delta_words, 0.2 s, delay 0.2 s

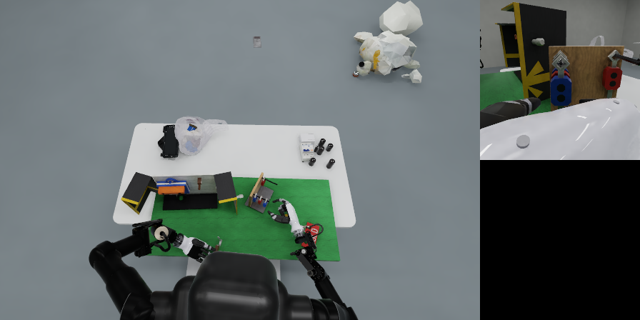R 156 1157 376, -88 -6 46, 46 1 89, 44, tips -57 107 187, -62 173 204, -63 120 151, -83 124 141, -103 129 132. L -93 1168 186, 97 -24 -8, 24 97 -2, 29, tips 36 112 188, 38 178 198, 43 126 147, 64 131 139, 85 135 132. Camera 1286, 1 88 47, 100 -1 0

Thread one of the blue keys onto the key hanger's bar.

R up 1 away 1 tipaway 0 close 3t500500500 L up 2 away 3 tipaway 1 close 29i500500500m500500500
